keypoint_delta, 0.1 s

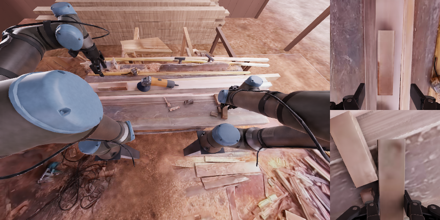R 502 739 403, 0 100 0, 97 0 -26, 40. L -390 500 536, 1 100 0, -6 0 100, 77. Camera 762, 2 89 46, 100 -2 0

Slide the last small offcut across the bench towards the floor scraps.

R450500500539500489462501509 L500500500500501495500501504
